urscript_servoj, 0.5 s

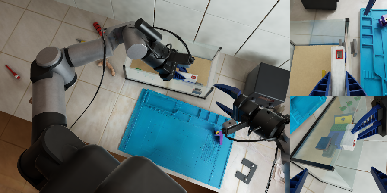R joints -75 -56 75 -63 -158 53 92, 498 -39 170, 8 88 -47, 14 46 88, 99. L joints -51 61 -36 -92 93 59 126, 486 114 152, 30 -63 -72, -91 -42 -1, 22. Camera 127 12 1055, 21 17 -96, 64 -77 0
servoj([-1.3039, -0.9696, 1.3042, -1.1016, -2.7514, 0.9281, 1.6060]) # right
rq_move(9) # right
servoj([-0.8927, 1.0598, -0.6256, -1.6135, 1.6283, 1.0235, 2.1938]) # left
rq_move(201) # left

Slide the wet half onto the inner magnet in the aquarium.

servoj([-0.9170, 1.0334, -0.6381, -1.5979, 1.6127, 1.0253, 2.1774]) # left
rq_move(255) # left
